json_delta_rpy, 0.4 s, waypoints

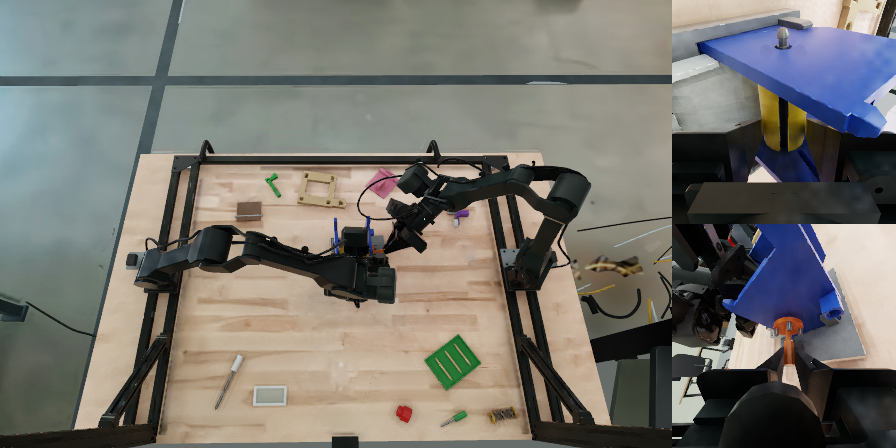R 69 -114 65, -54 68 -50, 71 4 -71, 11. L 57 -41 67, 67 -23 -70, 73 3 69, 35. Camera -302 28 1027, 42 -1 -91, 0 -100 1

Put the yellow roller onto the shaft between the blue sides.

{"right": {"position": {"x": -0.5, "y": 7.2, "z": 0.3}, "rotation": {"roll": 0.2, "pitch": 0.1, "yaw": 0.0}, "grip": 0.00}, "left": {"position": {"x": 0.4, "y": -0.2, "z": -0.5}, "rotation": {"roll": 0.0, "pitch": 0.0, "yaw": -0.1}, "grip": 0.00}}
